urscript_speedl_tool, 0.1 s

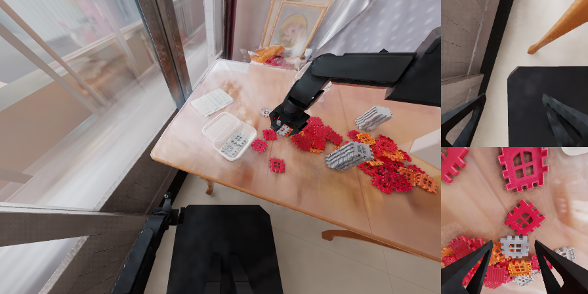R 246 395 314, 0 100 -1, -65 1 76, 74. L -241 716 33, 0 95 30, 100 0 -1, 99. Base. Camera 422, 0 86 50, 100 0 0

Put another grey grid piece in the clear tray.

speedl(in_tool([-0.009, 0.005, -0.005, -0.01, -0.02, 0.00]), a=5) # right
rq_move(63) # right
speedl(in_tool([0.000, 0.000, 0.000, 0.00, 0.00, 0.00]), a=5) # left
rq_move(2) # left
set_base([0.000, 0.000, 0.00])
